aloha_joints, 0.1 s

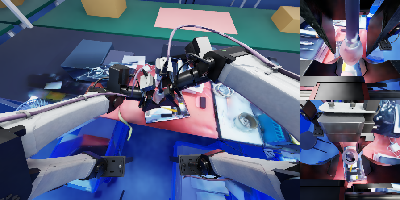R joints 15 84 70 -55 -55 -64, 261 -37 182, -1 84 -54, 100 0 -1, 77. L joints -22 86 43 8 64 31, 261 -32 133, -1 -97 -26, -100 0 3, 53. Camera 44 5 542, 48 0 -88, -2 -100 -1
[-0.381, 1.509, 0.756, 0.139, 1.114, 0.535, 0.61, 0.258, 1.465, 1.215, -0.951, -0.956, -1.111, 0.89]

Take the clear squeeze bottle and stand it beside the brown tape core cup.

[-0.381, 1.509, 0.756, 0.139, 1.114, 0.535, 0.14, 0.261, 1.463, 1.215, -0.941, -0.953, -1.107, 0.43]
